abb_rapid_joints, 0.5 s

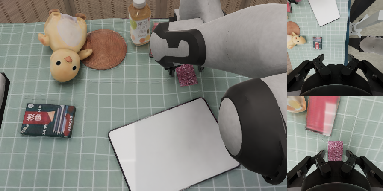R joints 6 46 2 -93 -3 139 -45, 680 -146 15, 0 0 -100, 18 -98 0, 78. L joints 0 -41 1 -154 0 113 45, 327 255 310, 0 -1 -100, -100 -1 0, 85. Camera 103 -13 867, 50 0 -87, -1 -100 0
T_ROB_R: MoveAbsJ [6.3,46.4,2.3,-92.7,-2.7,139.0,-45.1], vmax, fine, tool0;
T_ROB_R: g_MoveTo 77.8;
T_ROB_L: MoveAbsJ [0.1,-41.2,1.0,-154.2,-0.1,113.1,45.4], vmax, fine, tool0;
T_ROB_L: g_MoveTo 84.9;

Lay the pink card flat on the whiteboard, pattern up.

T_ROB_R: MoveAbsJ [6.3,47.1,2.3,-92.4,-2.7,139.5,-45.1], vmax, fine, tool0;
T_ROB_R: g_MoveTo 76.8;
